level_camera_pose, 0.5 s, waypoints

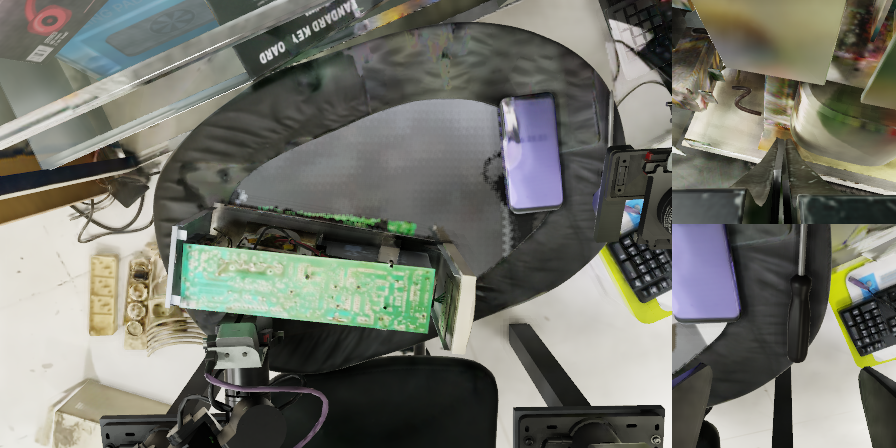R 297 646 -84, -1 94 33, 100 -1 7, 86. L -161 753 -213, -7 27 96, 100 1 7, 0. Camera 784, -6 98 -18, 100 6 0
R574662229499594533600499507086 L460688197493527596600501507000

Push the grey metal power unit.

R574661229498594533600499506087 L459688196493526596600500507000
